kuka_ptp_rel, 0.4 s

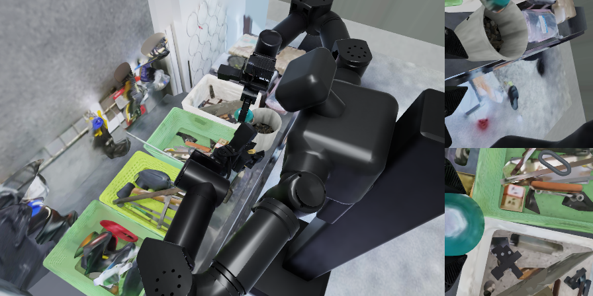R joints -95 -64 92 -142 -168 24 -84, 286 -140 191, 14 3 -99, 21 -98 0, 69. L joints 66 105 55 -154 55 18 -31, 164 3 221, -23 -78 -59, -94 34 -8, 33. Camera 28 504 998, 26 -48 -83, -88 -48 0

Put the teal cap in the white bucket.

R: PTP_REL {A1 -1.01, A2 -15.46, A3 5.58, A4 -12.14, A5 5.18, A6 4.64, A7 2.70}
R: GRIP(27.8)
L: GRIP(33.3)
